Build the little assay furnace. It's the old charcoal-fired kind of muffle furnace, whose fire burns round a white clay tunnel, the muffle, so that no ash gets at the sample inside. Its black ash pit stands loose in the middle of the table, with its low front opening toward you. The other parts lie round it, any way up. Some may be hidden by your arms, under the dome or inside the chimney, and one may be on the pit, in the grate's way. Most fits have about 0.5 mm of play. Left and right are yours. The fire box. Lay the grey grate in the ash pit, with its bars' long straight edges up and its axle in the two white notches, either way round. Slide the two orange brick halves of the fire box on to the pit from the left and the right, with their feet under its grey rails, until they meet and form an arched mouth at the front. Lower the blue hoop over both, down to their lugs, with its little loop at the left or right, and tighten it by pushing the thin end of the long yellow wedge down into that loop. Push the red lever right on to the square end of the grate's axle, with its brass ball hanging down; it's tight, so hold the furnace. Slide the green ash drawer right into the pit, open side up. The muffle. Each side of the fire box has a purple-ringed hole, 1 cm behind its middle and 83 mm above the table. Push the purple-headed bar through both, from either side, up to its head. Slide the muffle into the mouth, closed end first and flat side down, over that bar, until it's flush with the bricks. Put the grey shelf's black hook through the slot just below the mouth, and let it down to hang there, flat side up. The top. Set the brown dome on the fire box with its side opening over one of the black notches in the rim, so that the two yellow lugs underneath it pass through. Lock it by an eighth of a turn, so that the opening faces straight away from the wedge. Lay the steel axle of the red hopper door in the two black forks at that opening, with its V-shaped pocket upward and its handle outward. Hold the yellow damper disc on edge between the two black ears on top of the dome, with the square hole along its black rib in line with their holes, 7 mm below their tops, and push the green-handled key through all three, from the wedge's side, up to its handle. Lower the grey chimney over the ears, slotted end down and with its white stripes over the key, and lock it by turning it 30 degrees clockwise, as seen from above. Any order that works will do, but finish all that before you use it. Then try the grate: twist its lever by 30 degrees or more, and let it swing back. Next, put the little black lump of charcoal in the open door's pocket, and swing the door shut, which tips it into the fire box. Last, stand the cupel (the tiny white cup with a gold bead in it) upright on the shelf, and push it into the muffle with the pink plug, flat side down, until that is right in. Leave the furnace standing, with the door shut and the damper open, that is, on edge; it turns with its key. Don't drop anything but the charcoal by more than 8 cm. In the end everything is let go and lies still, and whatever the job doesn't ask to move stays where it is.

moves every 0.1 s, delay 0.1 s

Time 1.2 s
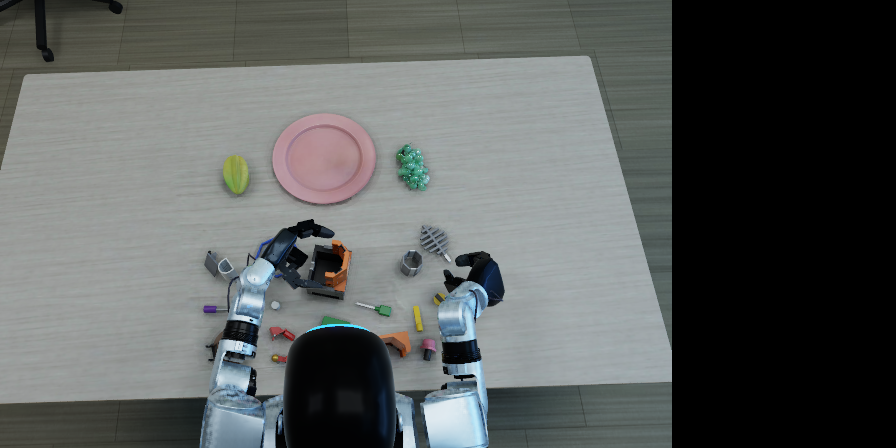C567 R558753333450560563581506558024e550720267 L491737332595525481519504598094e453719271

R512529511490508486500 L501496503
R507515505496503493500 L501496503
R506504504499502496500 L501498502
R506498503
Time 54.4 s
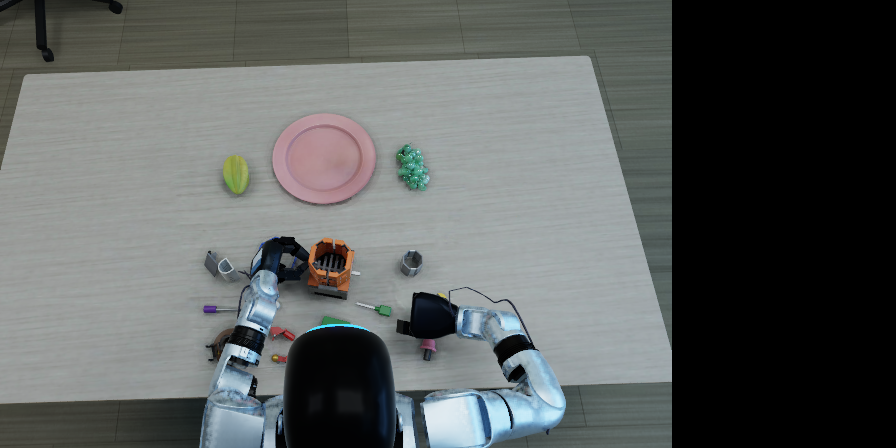C567 R540759304502599486401501488021e574703264 L481754335580559509480512597000e453720269

R500500500500500500505 L503500499
R500500500500500500505
R500500500500500500505
R500500500500500500505
R500500500500500500505
R500500500500500500505 L488491501502505507540
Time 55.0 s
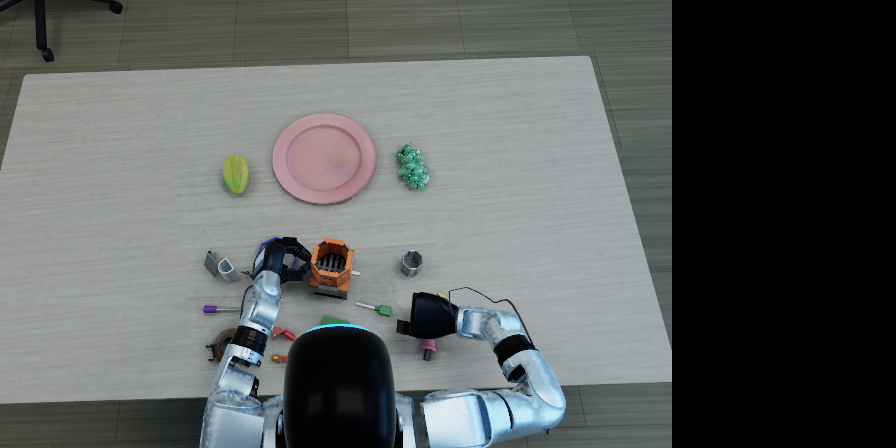C567 R540759304502599486401501488021e574703264 L482754335580560509480512597000e452719269

R500500500500500500505 L474482502504509514540
R500500500500500500505 L472483505506514524540
R500500500500500500505 L478488508507516530540
R500500500500500500505 L484495510507518533540
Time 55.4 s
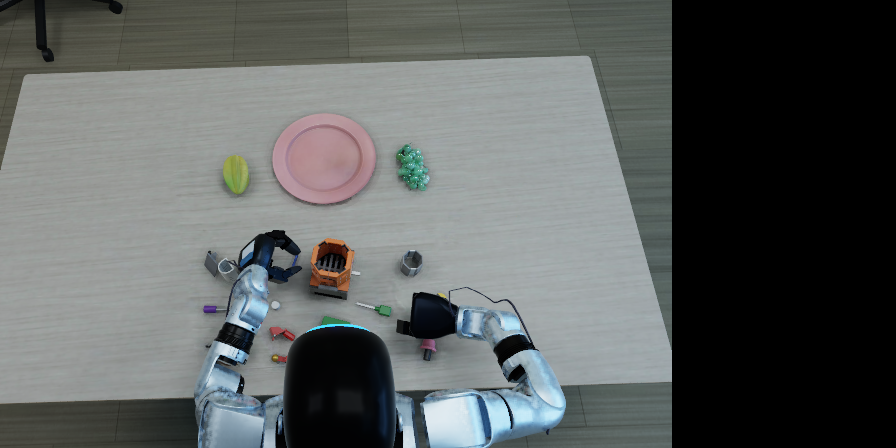C567 R540759304502599486401501488021e574703264 L474749336564577502492503600033e446716271

R500500500500500500505 L484499511507518535540
R500500500500500500505 L484505511506518535540
R500500500500500500505 L483509511505518536540
R500500500500500500505 L483516511504516534531
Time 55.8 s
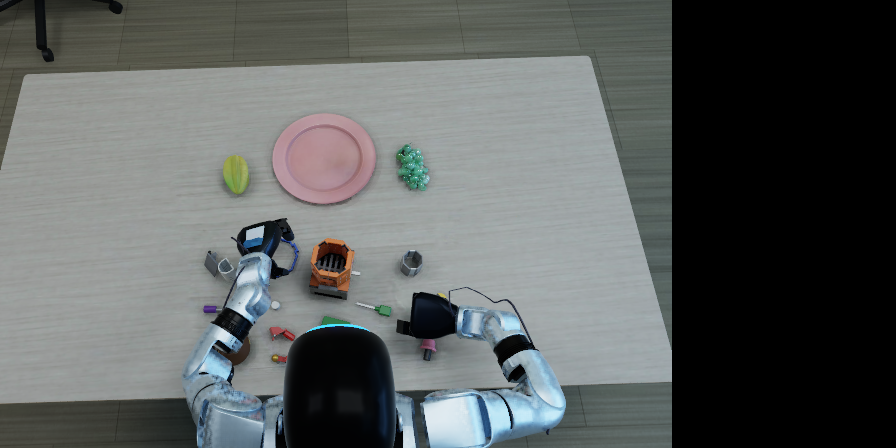C567 R540759304502599486401501488021e574703264 L470750339528596498516498599071e444712277

R500500500500500500505 L483522511503514532522
R500500500500500500505 L486523509502508522514
R500500500500500500505 L489521506501504513510
R500500500500500500505 L491512505501501505507
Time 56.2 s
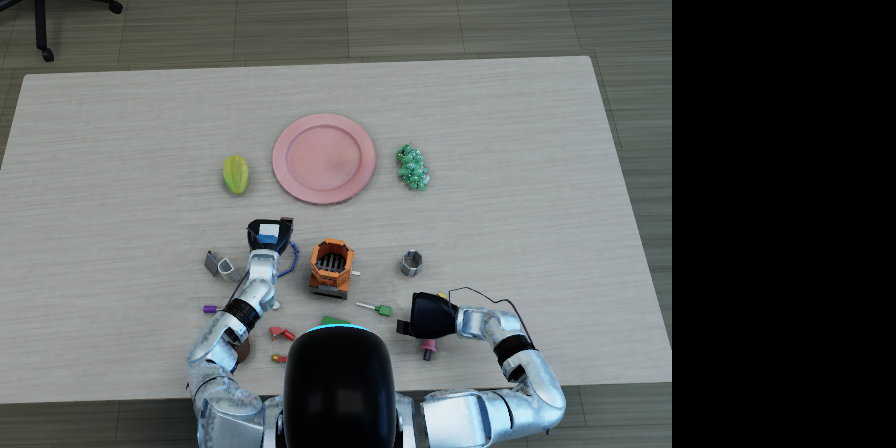C567 R540759304502599486401501488021e574703264 L467758341500600497530503596087e446710281

R500500500500500500505 L493503505501500502506
R500500500500500500505 L495497505502499501505
R500500500500500500505 L497496505502499501505
R500500500500500500505 L497496505502499501505
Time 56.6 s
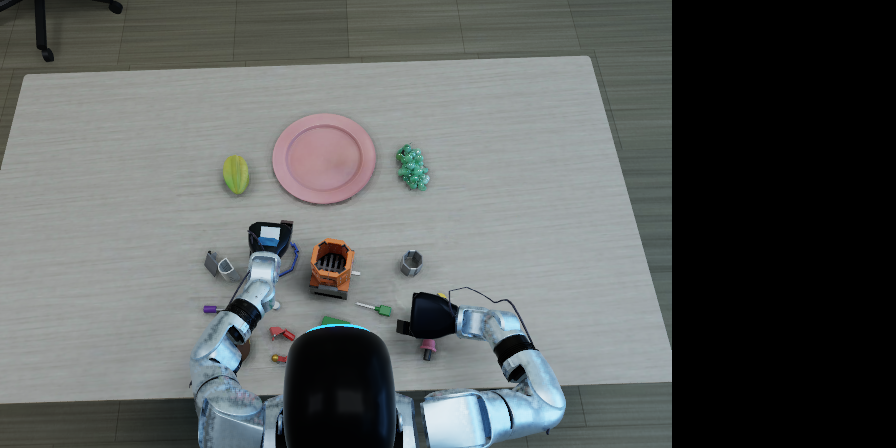C567 R540759304502599486401501488021e574703264 L466760341499600497531504595088e447710281

R500500500500500500505 L496496505501499501505
R500500500500500500505 L496496504
R500500500500500500505 L497498503
R500500500500500500505 L498499501
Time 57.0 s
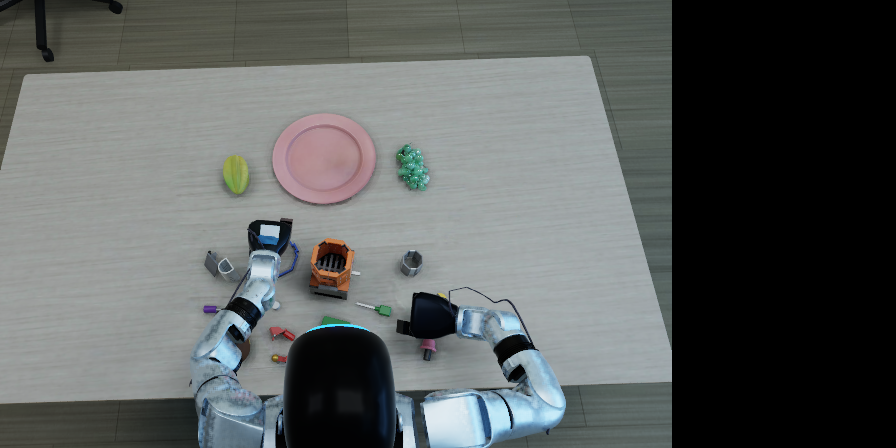C567 R540759304502599486401501488021e574703264 L466759342498600498530503595089e447710282

R500500500500500500505
R500500500500500500505
R500500500500500500505
R500500500500500500505 L500508501
R500500500500500500505 L500517502501500499500
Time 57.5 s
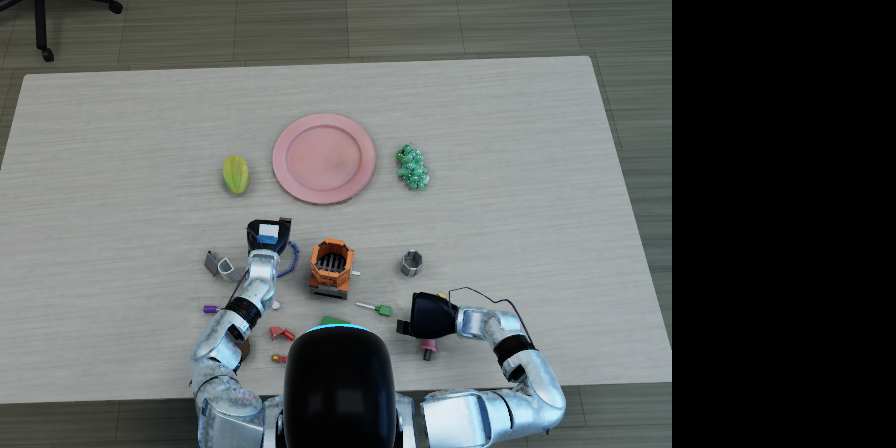C567 R540759304502599486401501488021e574703264 L465760342498600498530503595089e448710282

R500500500500500500505 L499520501
R500500500500500500505 L499519499
R500500500500500500505 L499511499499500500460
R500500500500500500505 L501506499499500500460
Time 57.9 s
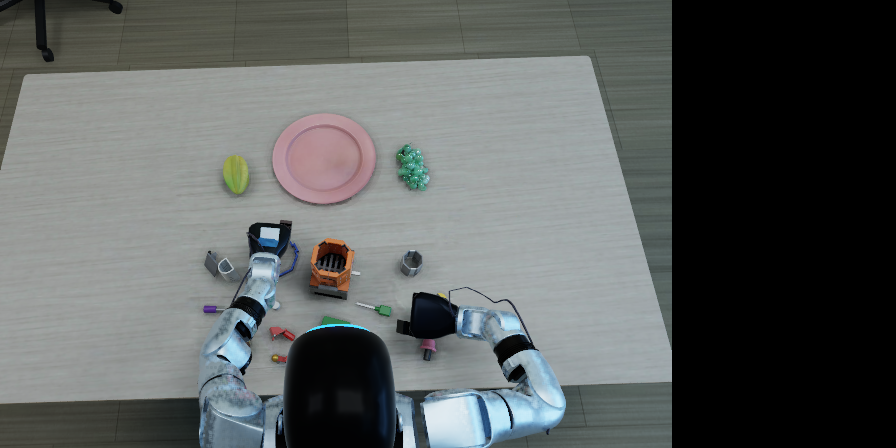C567 R540759304502599486401501488021e574703264 L465765343498600499530502595084e451711283

R500500500500500500505 L501503499500500500460
R500500500500500500505 L502503498500500499460
R500500500500500500505 L502503498499500499460
R500500500500500500505 L502503497
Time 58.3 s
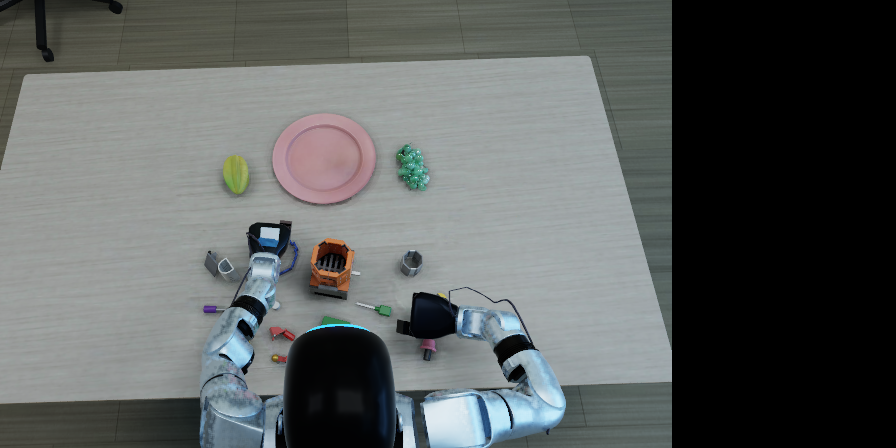C567 R540759304502599486401501488021e574703264 L465765343498600499530501595084e452711283

R500500500500500500505 L501503497
R500500500500500500505 L501503497
R500500500500500500505 L501503497
R500500500500500500505 L501502497
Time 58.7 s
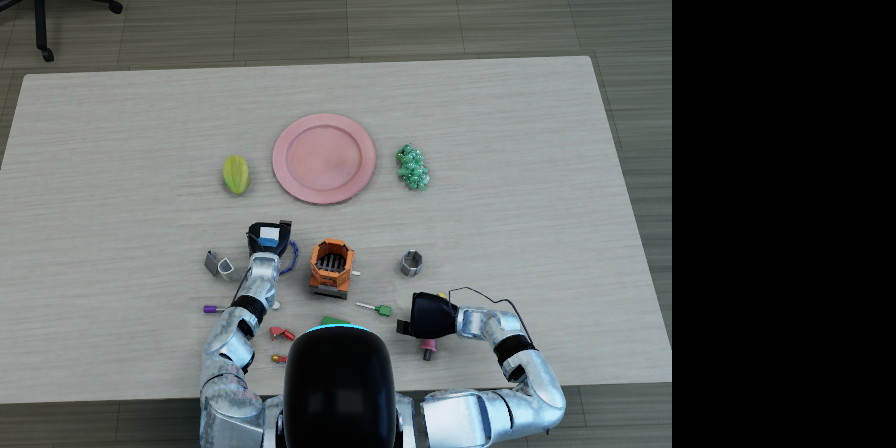C567 R540759304502599486401501488021e574703264 L465765343498600499529501596084e452710284

R500500500500500500505 L501502497
R500500500500500500505 L501502497
R500500500500500500505 L500502498
R500500500500500500505 L500502498
